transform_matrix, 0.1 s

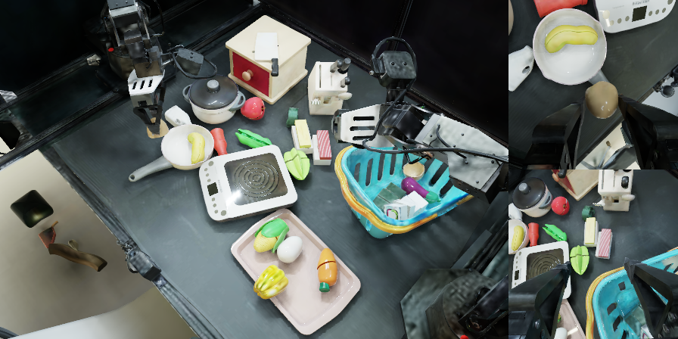R 85 -126 196, 30 69 -66, 81 -54 -20, 60. L -132 185 120, -12 -32 -94, -61 -73 32, 38. Camera -391 -363 772, 40 41 -82, 71 -70 -1
right matrix: 0.494 0.815 0.303 0.085 0.475 -0.545 0.691 -0.126 0.728 -0.197 -0.657 0.196; gripper: 0.060
left matrix: 0.786 -0.607 -0.118 -0.132 -0.608 -0.726 -0.321 0.185 0.109 0.324 -0.940 0.120; gripper: 0.038

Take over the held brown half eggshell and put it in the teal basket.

right matrix: 0.426 0.865 0.263 0.070 0.487 -0.465 0.740 -0.108 0.763 -0.187 -0.619 0.221
left matrix: 0.843 -0.520 -0.140 -0.110 -0.524 -0.732 -0.436 0.148 0.124 0.441 -0.889 0.149; gripper: 0.031
